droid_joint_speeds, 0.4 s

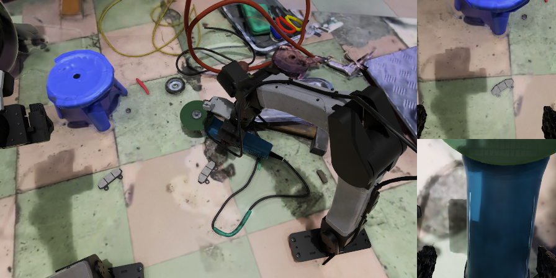R joints 26 109 78 -49 -7 -27, 335 -98 69, 9 18 -98, 81 -59 -3, 80. L joints 13 76 98 -83 7 9, 276 337 319, 48 0 -88, 3 -100 2, 94. Camera -39 31 772, 46 -8 -88, -17 -98 -1

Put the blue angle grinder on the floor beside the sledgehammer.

[0.02, 0.07, -0.12, 0.18, 0.00, 0.00, 0.15, 0.00, 0.00, 0.00, 0.00, 0.00, 0.00, 0.00]
